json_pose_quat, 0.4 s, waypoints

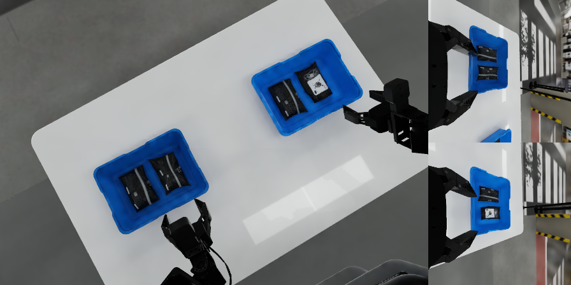R 404 -394 192, 65 0 -76, -1 -100 -1, 88. L 378 212 195, 70 -1 -72, -1 -100 0, 88. Camera 365 109 1167, 13 -7 -99, -48 -87 0
{"right": {"position": [0.404, -0.394, 0.192], "rotation": [0.001, -0.939, 0.008, -0.344], "gripper": 0.088}, "left": {"position": [0.378, 0.212, 0.195], "rotation": [0.003, 0.926, -0.006, 0.376], "gripper": 0.088}}

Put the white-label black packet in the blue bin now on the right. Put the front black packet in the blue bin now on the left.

{"done": true}
